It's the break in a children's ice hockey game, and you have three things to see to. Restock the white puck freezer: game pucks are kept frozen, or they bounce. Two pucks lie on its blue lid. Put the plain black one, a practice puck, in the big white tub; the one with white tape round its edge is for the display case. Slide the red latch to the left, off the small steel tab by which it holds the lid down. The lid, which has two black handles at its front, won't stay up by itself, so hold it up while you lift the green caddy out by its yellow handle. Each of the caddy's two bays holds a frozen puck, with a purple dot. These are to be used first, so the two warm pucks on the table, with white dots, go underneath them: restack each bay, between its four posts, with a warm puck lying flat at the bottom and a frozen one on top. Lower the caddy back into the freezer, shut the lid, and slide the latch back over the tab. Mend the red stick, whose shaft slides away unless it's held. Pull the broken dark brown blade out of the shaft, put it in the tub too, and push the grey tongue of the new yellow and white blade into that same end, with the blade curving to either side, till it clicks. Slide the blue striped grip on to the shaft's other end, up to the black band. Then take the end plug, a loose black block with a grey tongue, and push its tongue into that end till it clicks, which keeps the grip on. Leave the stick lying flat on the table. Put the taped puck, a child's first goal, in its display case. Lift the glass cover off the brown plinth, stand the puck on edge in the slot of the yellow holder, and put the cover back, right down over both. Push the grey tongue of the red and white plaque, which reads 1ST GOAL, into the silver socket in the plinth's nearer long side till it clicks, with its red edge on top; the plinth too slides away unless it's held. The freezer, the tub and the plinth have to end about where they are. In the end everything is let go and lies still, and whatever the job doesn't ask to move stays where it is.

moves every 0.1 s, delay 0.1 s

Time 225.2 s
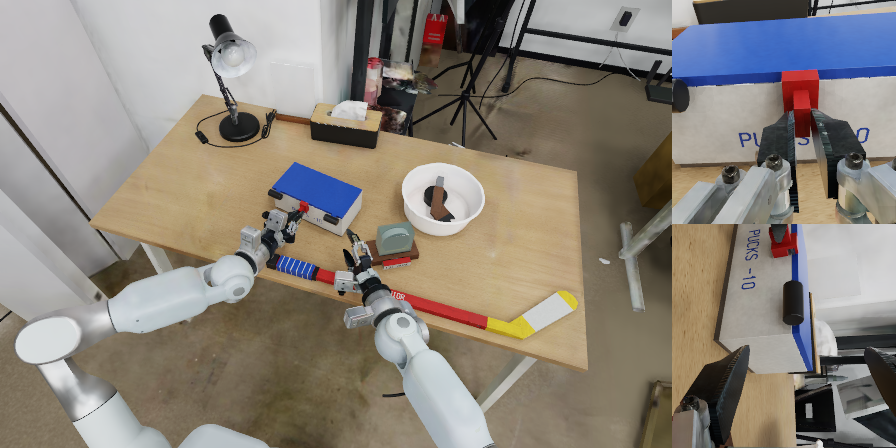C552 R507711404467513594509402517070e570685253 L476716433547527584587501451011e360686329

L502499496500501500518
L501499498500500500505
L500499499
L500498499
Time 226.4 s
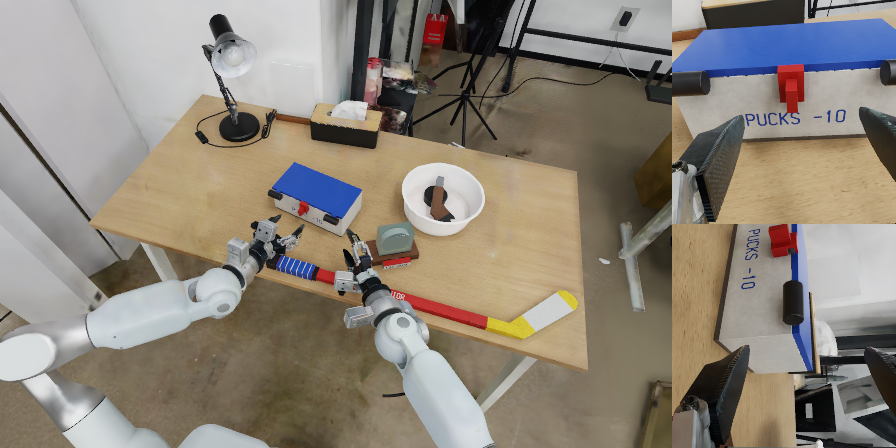C552 R507711404467513594509402517070e570685253 L470711420547527584587502451068e352686321

L493492489
L494494492
L495496493
L496496494
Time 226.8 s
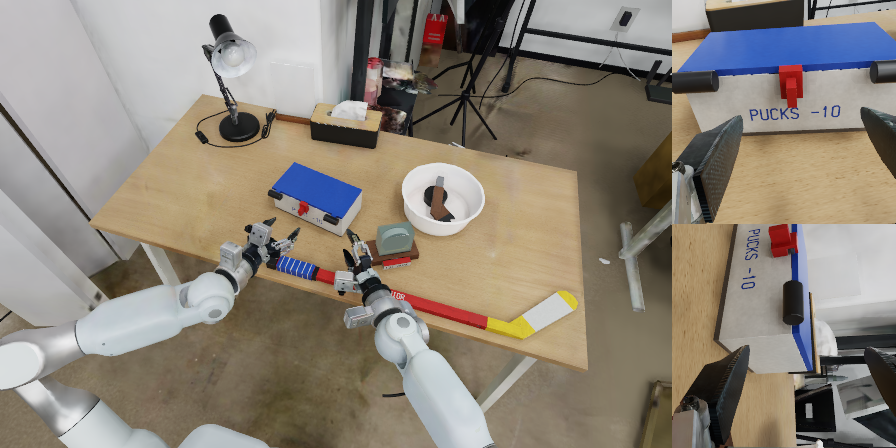C552 R507711404467513594509402517070e570685253 L468709416547527584587502451069e349687319

L496496494
L495496495
L495496495
L497498497
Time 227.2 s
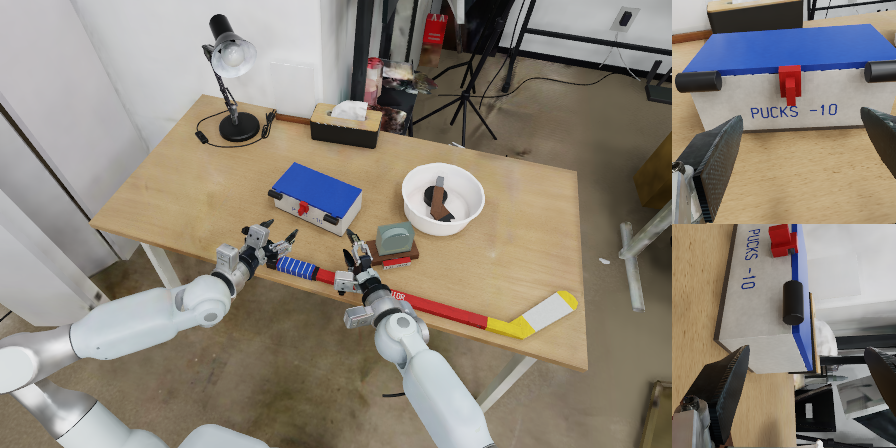C552 R507711404467513594509402517070e570685253 L467707414547527584587502451069e348687317

L498499499
hold
hold
hold
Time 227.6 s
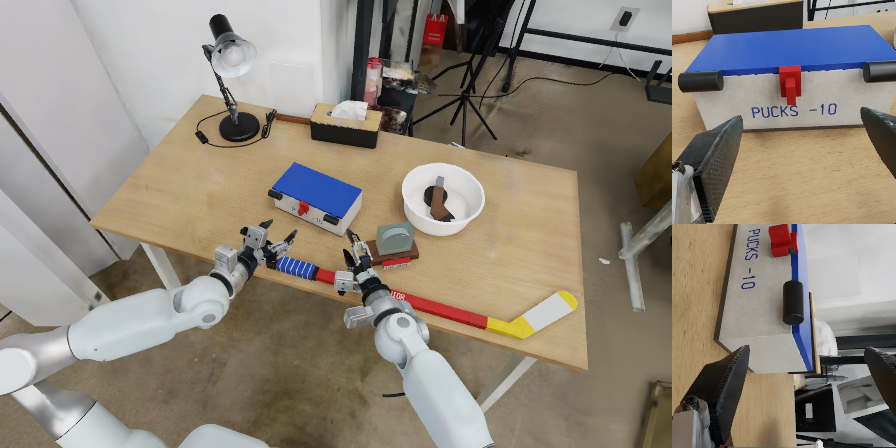C552 R507711404467513594509402517070e570685253 L467707414547527584587502451069e347687317

hold
hold
hold
hold
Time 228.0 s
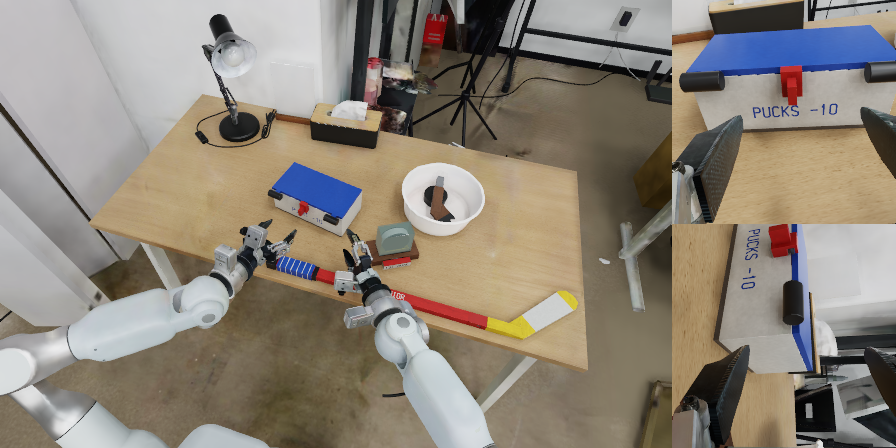C552 R507711404467513594509402517070e570685253 L467707414547527584587502451069e347687317

hold
hold
hold
hold
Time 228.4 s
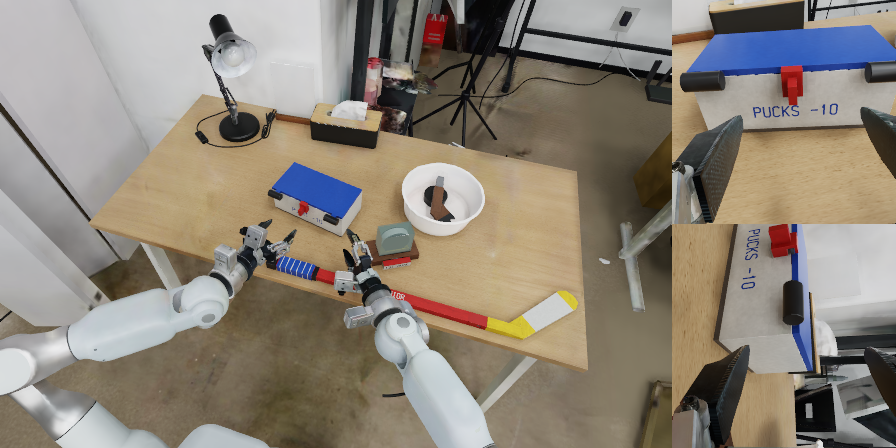C552 R507711404467513594509402517070e570685253 L467707414547527584587502451069e347687317

hold
hold
hold
hold
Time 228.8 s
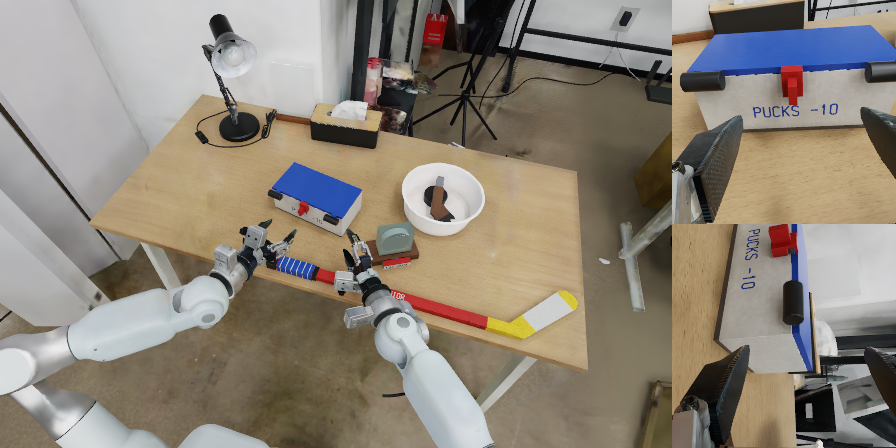C552 R507711404467513594509402517070e570685253 L467707414547527584587502451069e347687317

done
